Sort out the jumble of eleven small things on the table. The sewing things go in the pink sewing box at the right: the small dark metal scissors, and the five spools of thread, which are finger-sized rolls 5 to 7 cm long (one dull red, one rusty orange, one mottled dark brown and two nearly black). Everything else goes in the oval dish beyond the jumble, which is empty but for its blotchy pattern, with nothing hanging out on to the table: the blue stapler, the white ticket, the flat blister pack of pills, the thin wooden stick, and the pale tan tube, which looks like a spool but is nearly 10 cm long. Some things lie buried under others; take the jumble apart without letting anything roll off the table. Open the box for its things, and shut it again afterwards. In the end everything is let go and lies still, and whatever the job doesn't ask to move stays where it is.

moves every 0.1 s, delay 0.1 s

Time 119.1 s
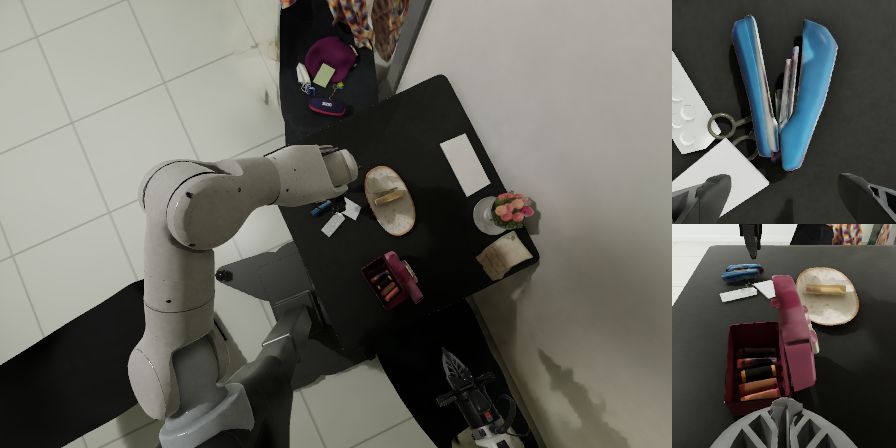C586 R570681184463550579591500542000e531661088 L500713291500600501463500593057e452590265

L494499499
L496499498
L498500499
hold
hold
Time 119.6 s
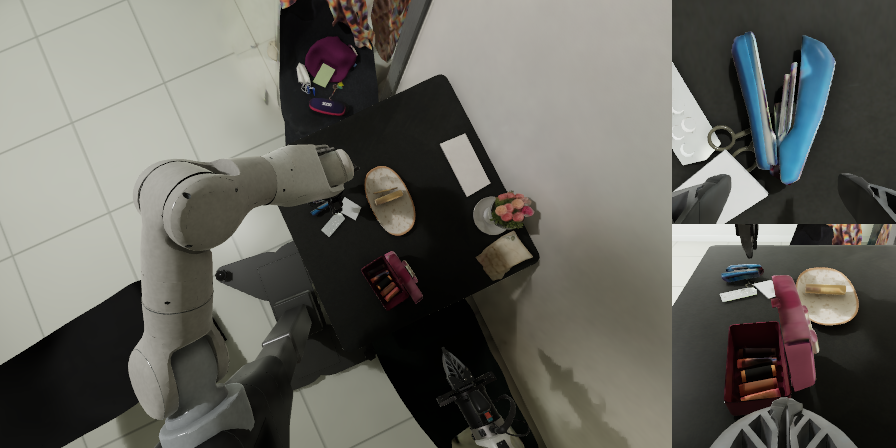C586 R570681184463550579591500542000e531661088 L498713291500600500463500593057e451590265

L494507497501501497500
L488514494503502493500
L486522491502502494500
L490526492501502496500
L494525496
L498523497
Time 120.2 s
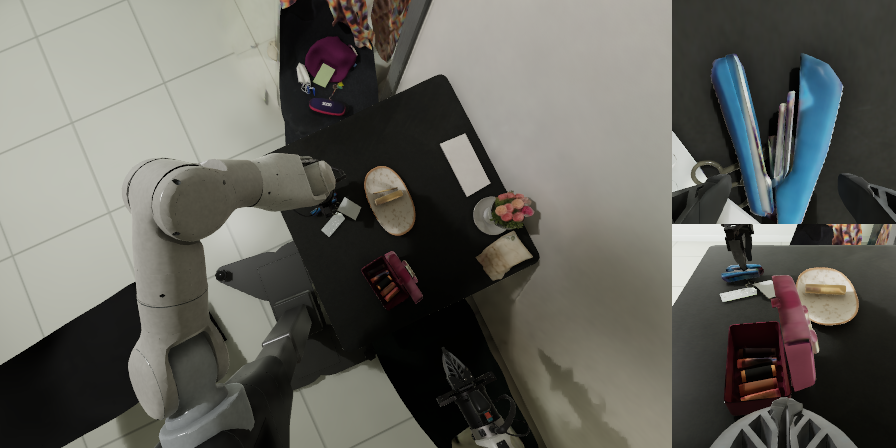C586 R570681184463550579591500542000e531661088 L494724289509599504466500594057e446594268

L501516501
L500511501
L501505501500500500460
L501501501500500500460
L501500500500500500460
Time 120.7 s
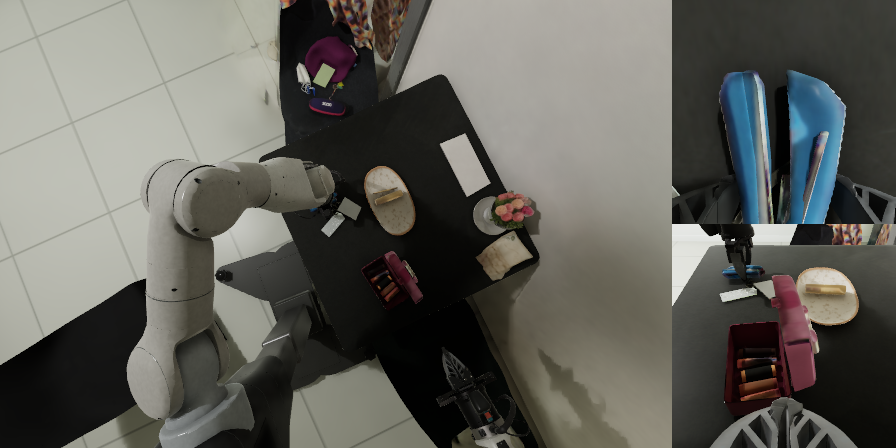C586 R570681184463550579591500542000e531661088 L494729289509599504466499594042e449598268

L501500500500500500460
L500500500500500500460
L500500500500500500460
L500493500
L500486500
L501473499
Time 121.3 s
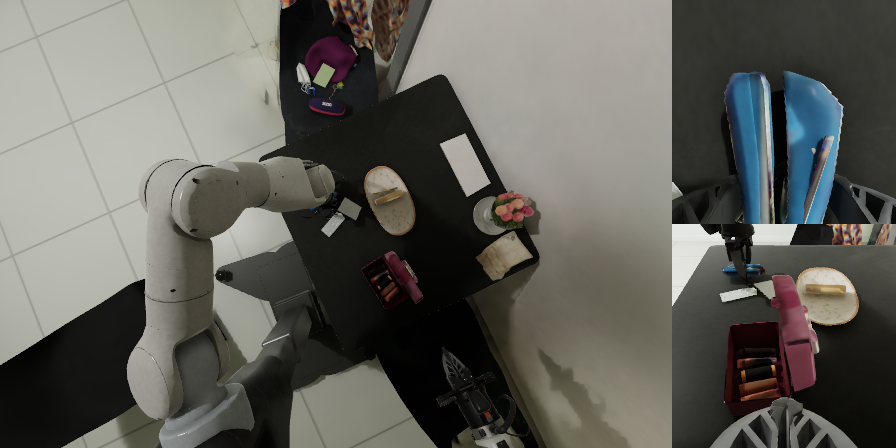C586 R570681184463550579591500542000e531661088 L494726289509599504466499594042e447595268

L500465499
L501467499
L501472499
L501485498
L501495499
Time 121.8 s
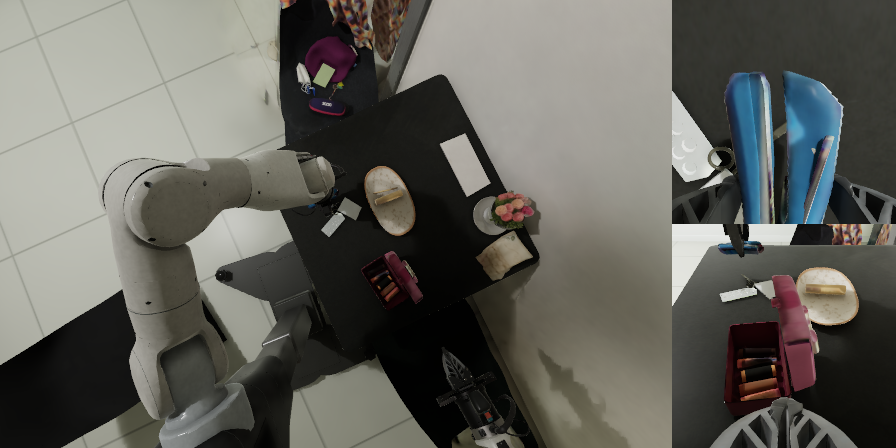C586 R570681184463550579591500542000e531661088 L494712289509599504466499594042e442588266

hold
hold
hold
L511500498499498499490
L522500496499495499490
L530500498500494500490
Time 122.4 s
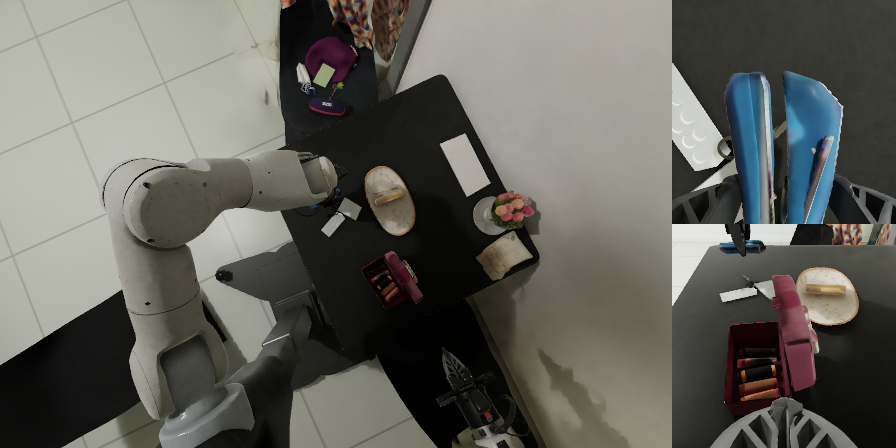C586 R570681184463550579591500542000e531661088 L499712288510599503462501593042e445588265

L532501497500493500490
L533501498501493500490
L533501497500493500490
L534501497500493500490
L533501498500493500490
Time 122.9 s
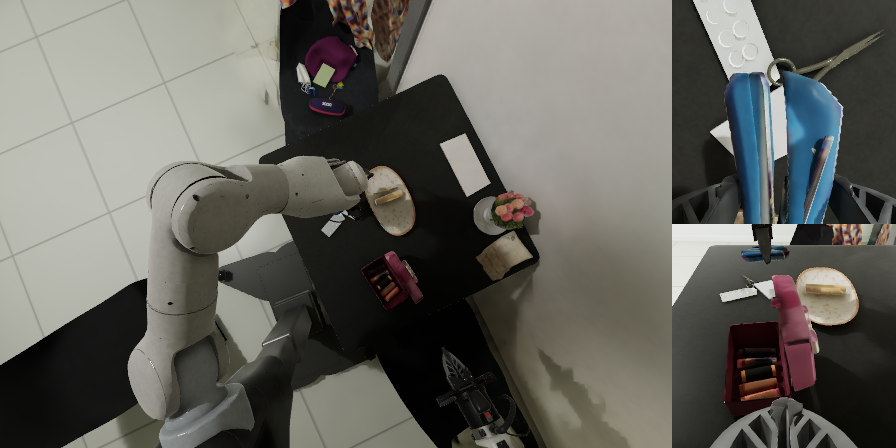C586 R570681184463550579591500542000e531661088 L516712285510599504450501587042e458591263

L533501498500493500490
L534501498501493500490
L534500498501493500490
L534500498500493499490e520514494
L534501498500493499490e520516494
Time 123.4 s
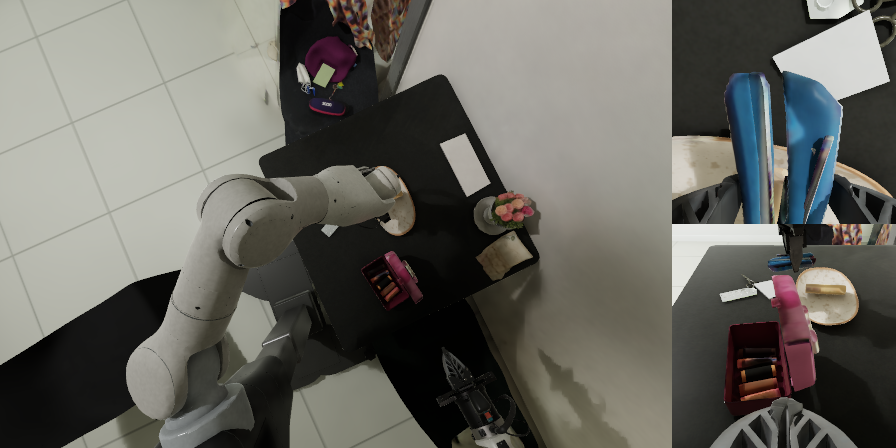C586 R570681184463550579591500542000e531661088 L534712283509599505439502579042e472596259

L534501497500493500490
L534501498500493500490
L534501499500493499490
L531506499500492499490
L527509499500492499490
